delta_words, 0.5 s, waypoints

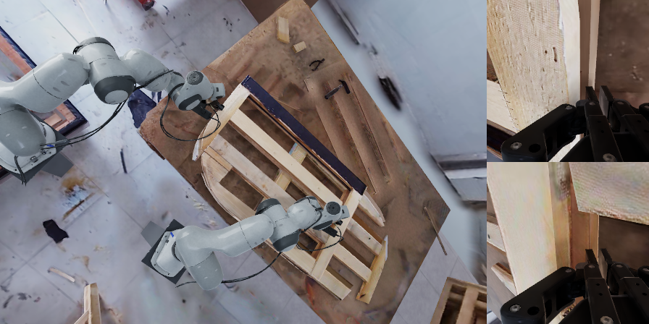R 1199 1313 -138, 62 74 -24, -58 65 50, 9. L 486 1351 466, 58 81 -5, -66 50 56, 9. Camera 1405, 42 90 12, 90 -43 0

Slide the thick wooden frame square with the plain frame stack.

R right 12 up 2 near 5 tipaway 0 close 1 L right 16 up 9 near 13 tipaway 0 close 1
